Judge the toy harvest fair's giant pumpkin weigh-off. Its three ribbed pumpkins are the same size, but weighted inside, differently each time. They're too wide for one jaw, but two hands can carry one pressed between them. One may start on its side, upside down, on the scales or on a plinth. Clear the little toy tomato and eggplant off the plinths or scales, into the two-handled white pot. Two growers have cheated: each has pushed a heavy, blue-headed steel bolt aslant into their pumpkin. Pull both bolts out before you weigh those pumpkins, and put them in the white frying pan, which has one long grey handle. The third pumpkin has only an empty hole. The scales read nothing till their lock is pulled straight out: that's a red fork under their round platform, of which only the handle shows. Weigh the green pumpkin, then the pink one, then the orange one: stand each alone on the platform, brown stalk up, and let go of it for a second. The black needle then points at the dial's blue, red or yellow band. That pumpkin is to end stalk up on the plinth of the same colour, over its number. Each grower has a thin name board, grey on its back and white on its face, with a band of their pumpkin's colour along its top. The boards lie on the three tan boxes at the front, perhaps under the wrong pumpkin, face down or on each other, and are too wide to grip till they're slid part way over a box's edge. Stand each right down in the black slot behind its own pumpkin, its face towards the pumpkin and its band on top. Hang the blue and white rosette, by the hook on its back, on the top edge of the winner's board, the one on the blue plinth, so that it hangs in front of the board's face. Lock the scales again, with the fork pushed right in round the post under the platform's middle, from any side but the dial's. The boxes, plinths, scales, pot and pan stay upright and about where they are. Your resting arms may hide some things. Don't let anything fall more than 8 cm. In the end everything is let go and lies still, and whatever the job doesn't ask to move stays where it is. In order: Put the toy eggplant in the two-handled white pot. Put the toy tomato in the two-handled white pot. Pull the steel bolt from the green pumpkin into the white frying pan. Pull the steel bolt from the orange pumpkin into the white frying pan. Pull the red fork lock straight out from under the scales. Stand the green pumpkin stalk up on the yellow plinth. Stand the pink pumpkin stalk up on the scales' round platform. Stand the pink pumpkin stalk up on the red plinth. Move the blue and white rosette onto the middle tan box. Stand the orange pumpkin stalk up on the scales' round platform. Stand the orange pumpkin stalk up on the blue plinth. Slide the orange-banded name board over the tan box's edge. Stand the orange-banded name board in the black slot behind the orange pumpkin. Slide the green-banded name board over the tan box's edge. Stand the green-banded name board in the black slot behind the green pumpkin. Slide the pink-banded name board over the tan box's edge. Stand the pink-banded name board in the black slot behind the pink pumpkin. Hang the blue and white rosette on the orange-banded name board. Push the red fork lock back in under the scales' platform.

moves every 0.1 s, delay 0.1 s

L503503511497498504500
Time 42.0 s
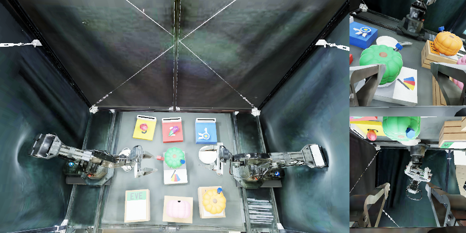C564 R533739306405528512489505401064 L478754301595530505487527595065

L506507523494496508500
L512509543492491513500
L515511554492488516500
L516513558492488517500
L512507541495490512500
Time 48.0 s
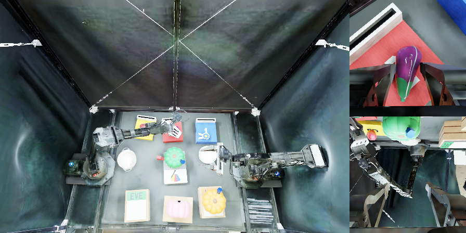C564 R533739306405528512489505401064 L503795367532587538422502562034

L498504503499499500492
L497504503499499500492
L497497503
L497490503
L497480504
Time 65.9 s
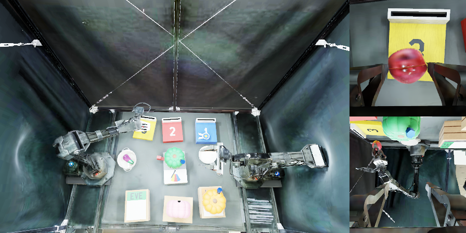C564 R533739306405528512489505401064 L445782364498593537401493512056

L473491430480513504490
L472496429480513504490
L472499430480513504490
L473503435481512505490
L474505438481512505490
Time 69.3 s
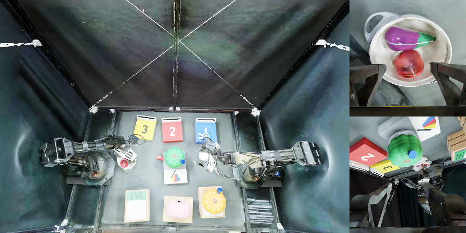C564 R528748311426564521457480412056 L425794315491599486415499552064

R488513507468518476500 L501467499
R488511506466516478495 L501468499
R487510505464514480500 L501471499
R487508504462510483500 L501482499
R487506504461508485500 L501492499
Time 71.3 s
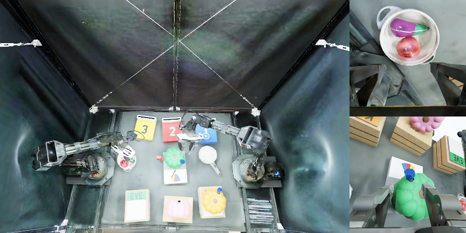C564 R516767317476571434412455485049 L425780315490598486414499552064

R499492497
R499493497
R500494498
R500496498
R500498499
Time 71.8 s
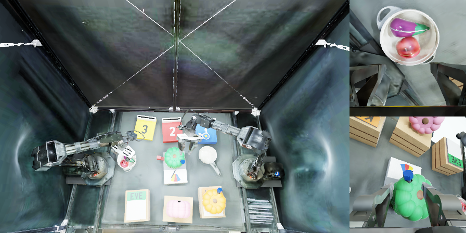C564 R516765317475570433413453483049 L425780315490598486414499552064

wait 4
R497504495
R494509489
R493514484
R495519482
R496520484
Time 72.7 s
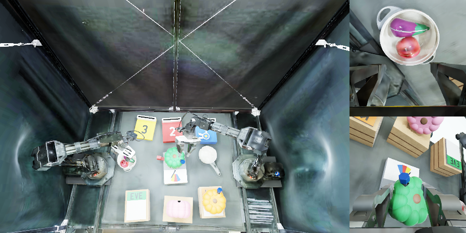C564 R513766313474571434414452482049 L425780315490598486414499552064

R498521487
R499519489
R499517490
R501514493499500497463
R502512496499500497463
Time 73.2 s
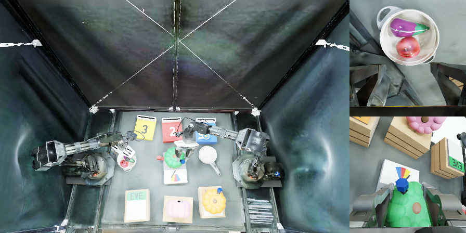C564 R511771308473571434414451482042 L425780315490598486414499552064

R503509498499500498477
R503508499499500498495
R503509499499500497495
R503509499499500497495
R505504497499500497505
R508501495499500497500
R511495493
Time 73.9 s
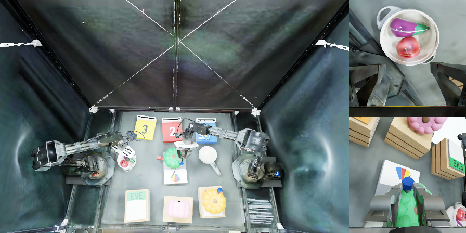C564 R511771308474571434415451482017 L425780315490598486414499552064

R513490491
R514486489
R514486489
R513484490
R512481492
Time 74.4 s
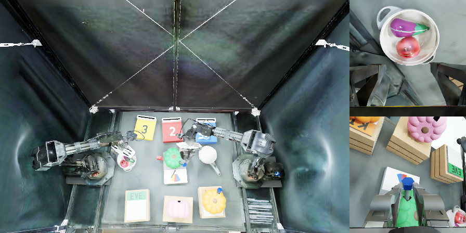C564 R515765304474571434414452481016 L425780315490598486414499552064

R509480494
R507479496
R503486498
R501493500
R500499500
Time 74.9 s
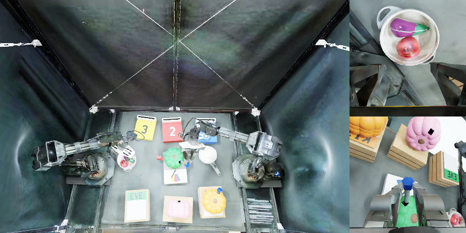C564 R518757302475570433414453482016 L425780315490598486414499552064

hold
hold
R506502506507507495500
R514503510515512491500
R526515516524517488500
R535527520529520485500
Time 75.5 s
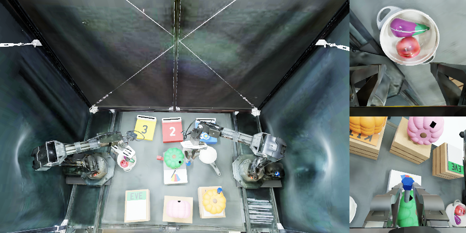C564 R521757305475579445409461485016 L425780315490598486414499552064

R542540525532521484500
R546548528533521483500
R545551529532520484500
R544551528531519484500
R540548526529517484500
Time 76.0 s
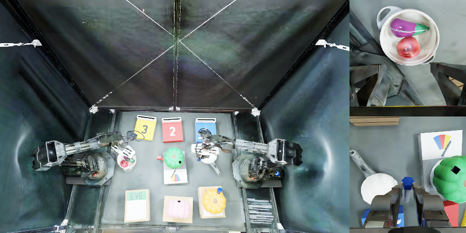C564 R539773315486599494401486507016 L425780315490598486414499552064

R536544523527516485500
R528544518522512487500
R522544514518509488500
R515542510512505491500
R511541506507502493500
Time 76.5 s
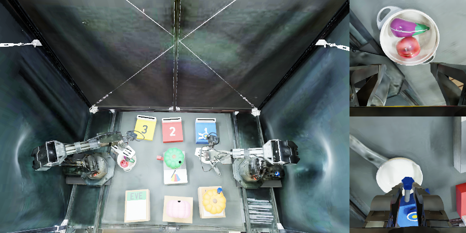C564 R550789322505596528404497527015 L425780315490598486414499552064

R508535505504500495500
R508530503503500496500
R507519502502499496500
R507512502501499496500
R508509502501500496500
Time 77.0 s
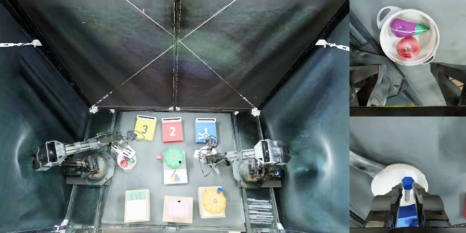C564 R550799323507595532404498528015 L425780315490598486414499552064

R508508502501500497500
R508508502501500497500
R509508503501500497500
R508507503501500497500
R508506503501500497500
